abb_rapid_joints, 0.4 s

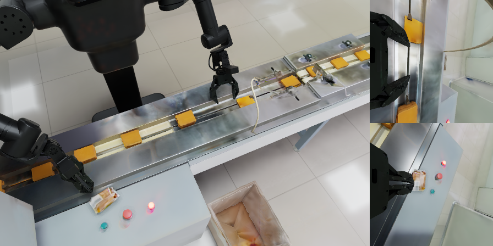R joints -20 -72 69 -114 -72 18 -26, 326 -276 87, 47 18 -86, 38 -93 2, 0. L joints 59 36 12 -93 41 -5 -12, 139 459 36, 65 -8 -76, 0 -100 10, 94. Camera 748 -39 1087, -48 21 -85, 40 92 0
T_ROB_R: MoveAbsJ [-20.0,-72.4,68.8,-114.4,-72.0,18.4,-26.1], vmax, fine, tool0;
T_ROB_R: g_MoveTo 0.0;
T_ROB_L: MoveAbsJ [59.4,36.5,11.6,-92.9,41.5,-4.7,-11.9], vmax, fine, tool0;
T_ROB_L: g_MoveTo 94.2;

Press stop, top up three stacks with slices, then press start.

T_ROB_R: MoveAbsJ [-21.2,-59.2,60.3,-100.8,-78.0,21.5,-30.2], vmax, fine, tool0;
T_ROB_L: MoveAbsJ [50.2,40.9,13.8,-73.4,44.8,-6.9,-25.9], vmax, fine, tool0;
T_ROB_L: g_MoveTo 94.6;
